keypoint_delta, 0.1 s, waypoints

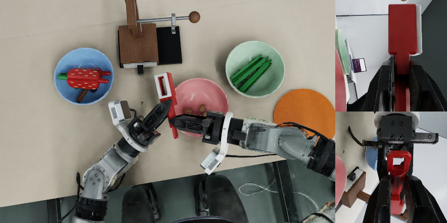R 16 685 116, -94 25 23, -30 -92 -25, 15. L 1 682 146, 66 -37 65, -28 -93 -25, 15. Camera 816, 0 98 19, 100 0 0

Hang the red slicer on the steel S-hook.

R500500500495487495504514502 L500501500498486495505514503
